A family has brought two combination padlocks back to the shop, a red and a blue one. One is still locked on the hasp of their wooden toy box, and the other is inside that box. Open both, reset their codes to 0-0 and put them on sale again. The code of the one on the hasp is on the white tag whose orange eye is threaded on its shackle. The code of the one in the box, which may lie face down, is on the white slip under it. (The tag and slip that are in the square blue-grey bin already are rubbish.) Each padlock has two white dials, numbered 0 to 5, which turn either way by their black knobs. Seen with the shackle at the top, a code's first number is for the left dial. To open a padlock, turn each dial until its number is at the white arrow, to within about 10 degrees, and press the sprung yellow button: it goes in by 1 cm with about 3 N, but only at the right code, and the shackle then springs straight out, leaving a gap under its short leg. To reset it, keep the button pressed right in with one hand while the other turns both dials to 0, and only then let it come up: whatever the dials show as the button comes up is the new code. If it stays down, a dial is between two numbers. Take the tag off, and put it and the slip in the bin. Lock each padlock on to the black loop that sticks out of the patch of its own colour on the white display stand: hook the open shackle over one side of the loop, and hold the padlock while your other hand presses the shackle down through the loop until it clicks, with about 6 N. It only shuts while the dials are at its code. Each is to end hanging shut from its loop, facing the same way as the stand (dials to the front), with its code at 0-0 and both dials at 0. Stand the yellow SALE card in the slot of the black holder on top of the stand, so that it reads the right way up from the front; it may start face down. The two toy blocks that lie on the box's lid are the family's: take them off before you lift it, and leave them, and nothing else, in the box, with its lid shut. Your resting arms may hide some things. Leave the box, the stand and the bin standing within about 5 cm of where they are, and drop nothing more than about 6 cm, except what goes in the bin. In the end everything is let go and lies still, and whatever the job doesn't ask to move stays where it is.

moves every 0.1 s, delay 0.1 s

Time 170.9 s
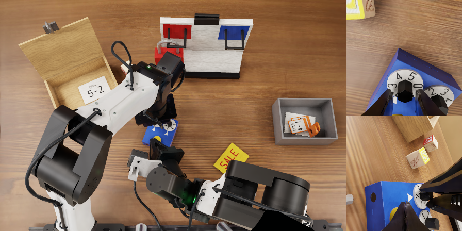C571 R484717309461541582535424555000 L488718321500600501598500520013

R505508498
R505508498
R505508498
R505508498 L500500500501520500504
R505508498 L500500500501540500500
R505508498 L500500499501557501500
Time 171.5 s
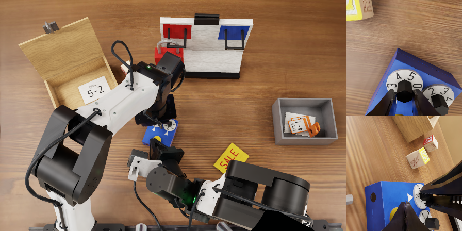C571 R484717309461541582535424555000 L488718321500600501600500507013

R505508498 L500499499501566501500
R505508498 L501499500501570501500
R505508498 L501499500501572501500
R505508498 L502499500501573501500
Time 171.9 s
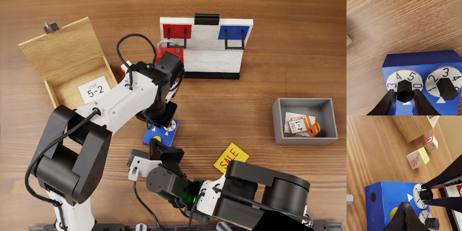C571 R484717309461541582535424555000 L487718321501600501585500447013

R505508498 L502499500501574501500
R505508498 L502499499501575501500
R505508498 L503499499501575501500
R505508498 L503499498501575502500
